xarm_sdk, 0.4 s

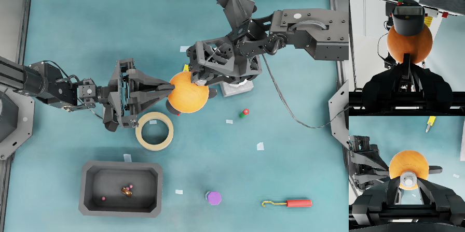R 59 -36 169, -8 48 -87, 4 -87 -49, 29. L 40 46 144, 9 -100 -1, 97 9 -22, 10. Camera -151 35 781, 20 -2 -98, 0 -100 2
right.set_servo_cartesian([59.1, -35.6, 169.2, -150.9, 3.0, 4.3])
right.set_gripper_position(373)
left.set_servo_cartesian([40.5, 46.2, 144.4, -93.6, 77.5, -178.6])
left.set_gripper_position(124)

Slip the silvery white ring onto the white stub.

right.set_servo_cartesian([58.2, -36.1, 167.9, -151.3, 2.9, 4.2])
right.set_gripper_position(584)
left.set_servo_cartesian([39.9, 46.2, 144.4, -93.6, 77.4, -178.7])
left.set_gripper_position(0)
